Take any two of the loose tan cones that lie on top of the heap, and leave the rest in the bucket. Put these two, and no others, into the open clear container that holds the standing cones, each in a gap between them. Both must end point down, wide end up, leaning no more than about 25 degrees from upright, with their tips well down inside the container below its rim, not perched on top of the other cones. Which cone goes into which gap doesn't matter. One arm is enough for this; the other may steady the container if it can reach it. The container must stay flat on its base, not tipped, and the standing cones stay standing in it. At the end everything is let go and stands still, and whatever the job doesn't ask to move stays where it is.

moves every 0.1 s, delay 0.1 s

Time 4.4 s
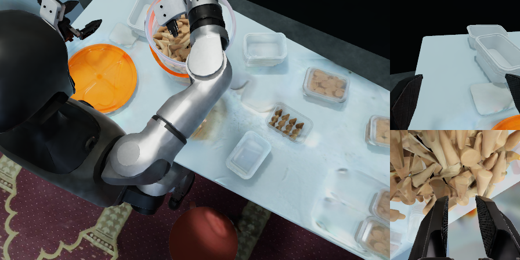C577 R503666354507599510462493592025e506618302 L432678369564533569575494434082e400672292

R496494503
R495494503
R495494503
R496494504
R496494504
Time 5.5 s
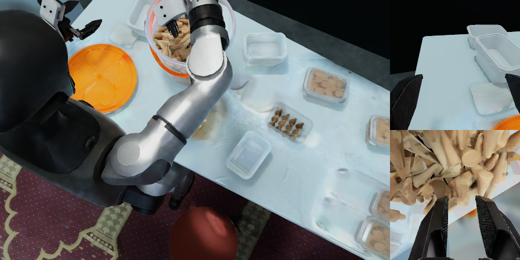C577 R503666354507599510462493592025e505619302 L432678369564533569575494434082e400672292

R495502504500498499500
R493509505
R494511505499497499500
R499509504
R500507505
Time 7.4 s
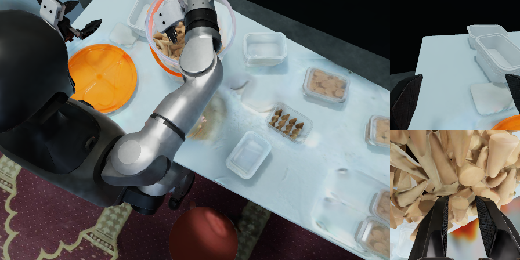C577 R501675355507599509459495591025e502623305 L432678369564533569575494434082e400672292

R499500502
R499500502
R499500501
R498500501
R498500501
hold
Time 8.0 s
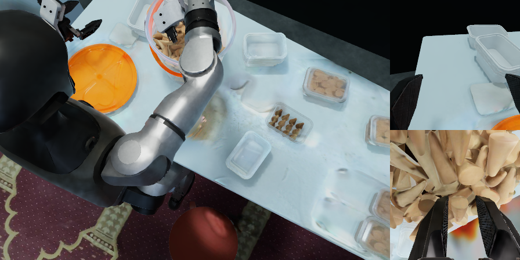C577 R501675356507599509460495591025e502623305 L432678369564533569575494434082e400672292

hold
R499500501500500499495
R499500501500500499495
R499500501500500500492
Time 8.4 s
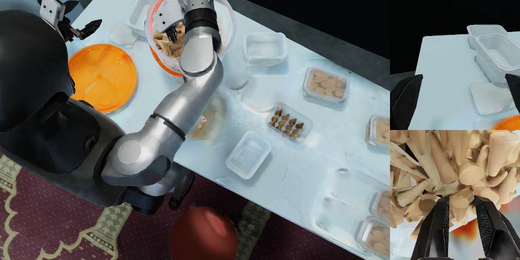C577 R502675355508599509460495591022e502623305 L432678369564533569575494434082e400672292

R498500501500499500492
R497499502500499500492
R497500502501499500493
R497500501501499500495
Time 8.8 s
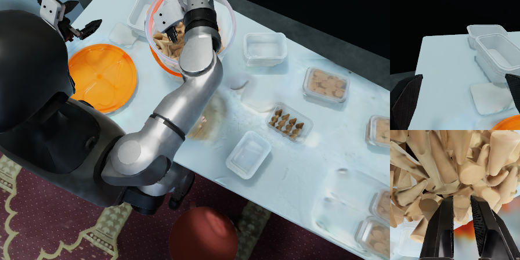C577 R502675355508599508460496591015e502623305 L432678369564533569575494434082e400672292

R498499501501499500495
R498493500500500500506
R498487500
R498470499
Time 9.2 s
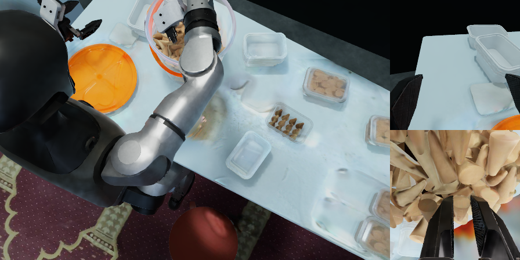C577 R502675355508599509459495591015e502622304 L432678369564533569575494434082e400672292

R497454500
R495448500
R493451499
R494468499
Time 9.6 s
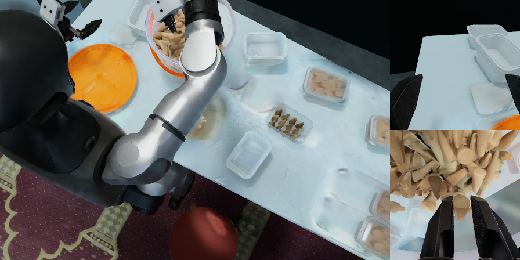C577 R502661355510599509460496591015e503616304 L432678369564533569575494434082e400672292

R497483500
R498492501
R497493502
R497493502
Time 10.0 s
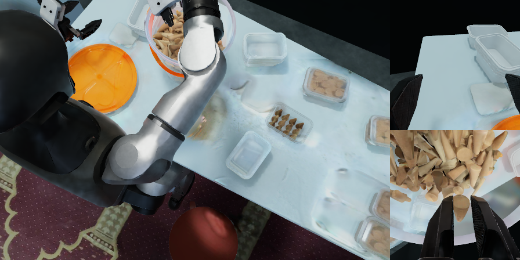C577 R501656354509599508460496591015e503614303 L432678369564533569575494434082e400672292

R497494502
R497494502
R497494502
R496493502
R497494502
R497495501
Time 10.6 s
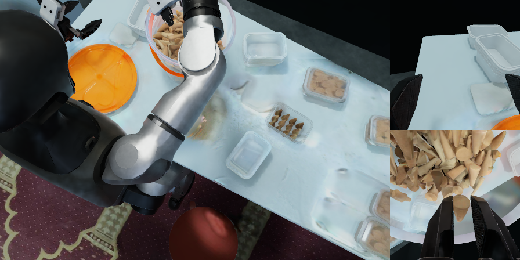C577 R501656355509599508460496591015e503614303 L432678369564533569575494434082e400672292

R498495501
R498496501
R498496501
R498496501
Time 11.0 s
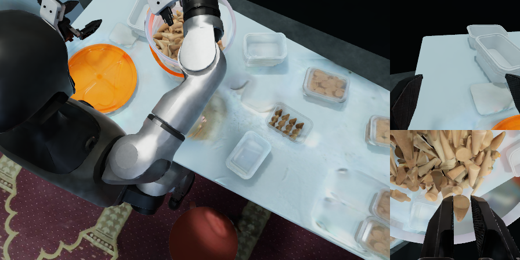C577 R501656355509599509459496591015e503614303 L432678369564533569575494434082e400672292

R498496501
R498496501
R498496501
R498496502
R498496502
R504492500504504504500
R509489498506509507500
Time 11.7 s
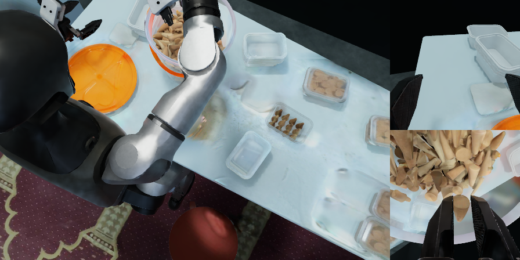C577 R501656354508599509460495592015e503613303 L432678369564533569575494434082e400672292

R513487496508513510500
R513487496509515512500
R514487495510516513500
R514487496511516513500e518492476
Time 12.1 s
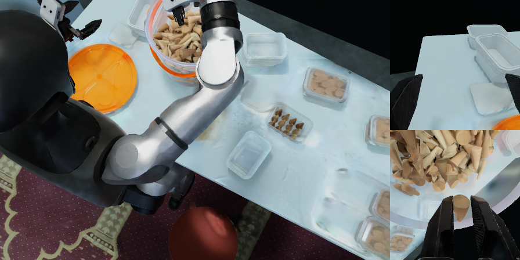C577 R509652352501599517478484596015e510612296 L432678369564533569575494434082e400672292

R514487496511516513500e516492477
R514489495510516513500
R515491496509516513500
R516491496509517513500
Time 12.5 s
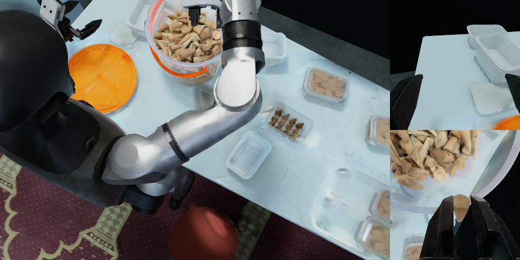C577 R516648349493595529499471596015e516610288 L432678369564533569575494434082e400672292

R516491497510517514500
R517492497510517514500
R517494497510516514500
R518495497510516514500
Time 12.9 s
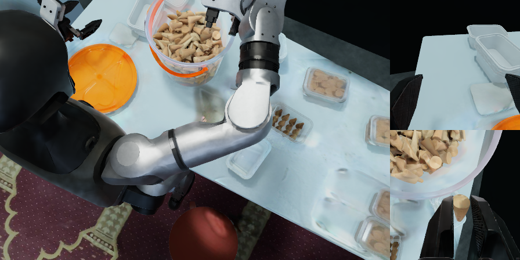C577 R524648346487591540525464590015e520611281 L432678369564533569575494434082e400672292

R519499496510516514500
R520502496510517514500
R521505495510517515500
R522507494510516515500
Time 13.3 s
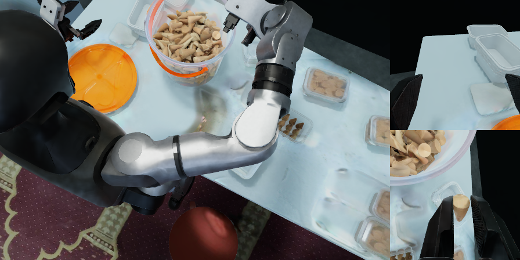C577 R534651341484583553552462576015e523614273 L432678369564533569575494434082e400672292

R524508492511516514500
R525507491512517513500
R524506488514517513500
R524506487515517512500
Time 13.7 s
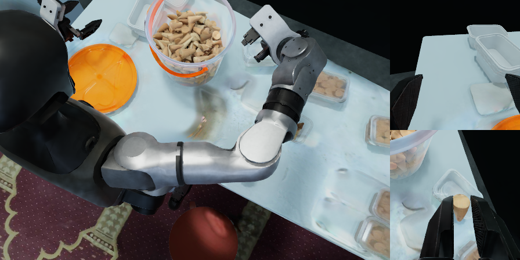C577 R543658335484575564573466559015e524618267 L432678369564533569575494434082e400672292

R523505484515517511500
R522505483515517511500
R521506480515518511500
R520507479515518511500
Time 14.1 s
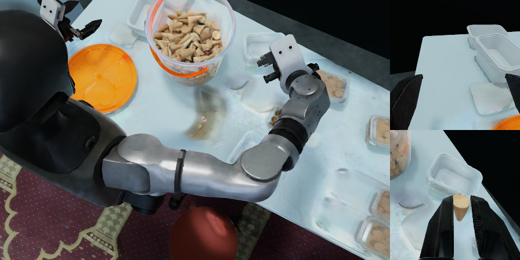C577 R550665326489565576588471537015e524621259 L432678369564533569575494434082e400672292

R520508477514519510500
R519510476512519510500
R514504484509513507500
R514506484508513506500e498509490
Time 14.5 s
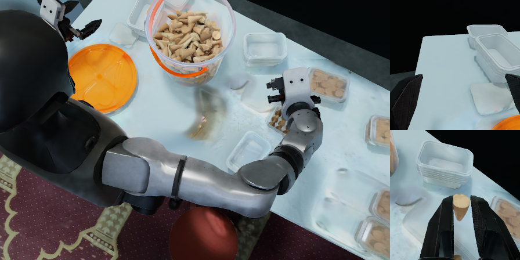C577 R555672317499554584597480514015e524624254 L432678369564533569575494434082e400672292

R516512479507516507500
R515508483506513505500
R516503488507512504500
R516508485505512504500
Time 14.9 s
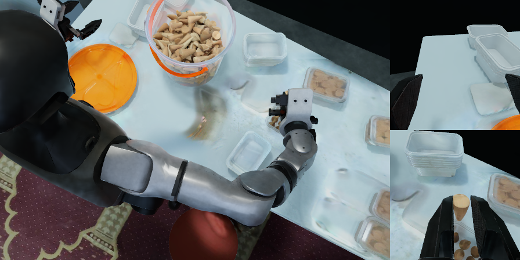C577 R557677310506550586599488500015e523627251 L432678369564533569575494434082e400672292

R514512483504512504500
R513509486503511502500
R512507488503509502500
R511506489502508501500
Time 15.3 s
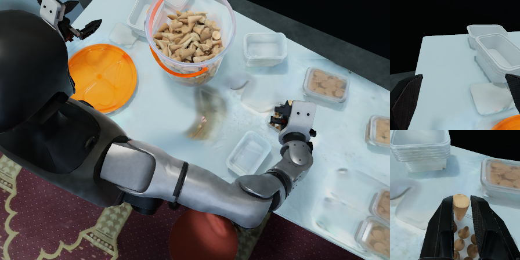C577 R560682306514547587599494487015e522631250 L432678369564533569575494434082e400672292

R510505491501507501500
R508503493501505500500
R508503493501505500500e497507493
R508504491500505500500e496507493
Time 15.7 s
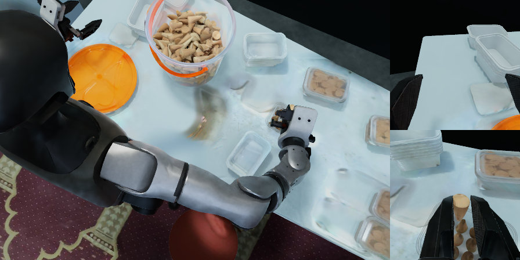C577 R561685304518546587598497481015e522633249 L432678369564533569575494434082e400672292

R507503493500504500500
R507501495501504499500
R505502494500503500500
R505501495
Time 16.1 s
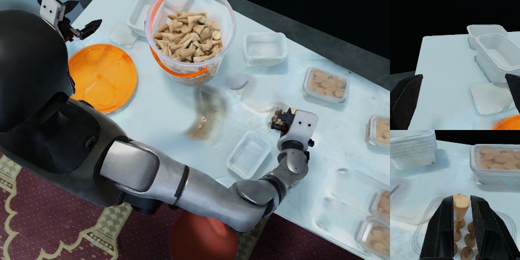C577 R562687302522545587597499476015e521636248 L432678369564533569575494434082e400672292

R505499496
R504499496
R504498497
R503499497
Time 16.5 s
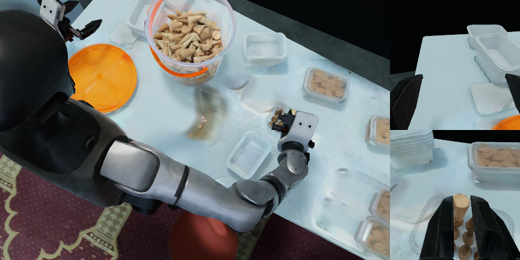C577 R562687302522545586597498476015e521636248 L432678369564533569575494434082e400672292

R503499497
R503498497
R503498497
R503499497
R504498497
R504498497
R504499496
R507503497499502498500
R509507498499502498500
R508506498
R506507494
R503508493
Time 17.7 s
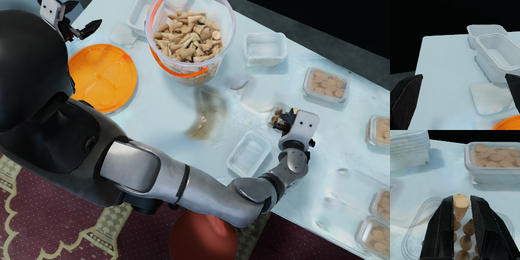C577 R564689303524544586597498474015e520639249 L432678369564533569575494434082e400672292

R502510494
R503508495
R503505495
R503505494
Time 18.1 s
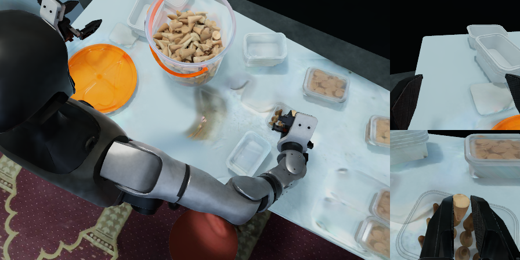C577 R564692302524545586596499474015e520642250 L432678369564533569575494434082e400672292

R502506495
R502506495
R503502495
R503500495
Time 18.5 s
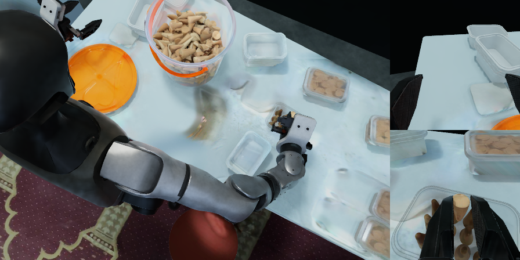C577 R564694302524545586596498474015e519644251 L432678369564533569575494434082e400672292

R502500496
R502500496
R502500496
R502500496
R502500496
R502500496
R502500496
R501501497
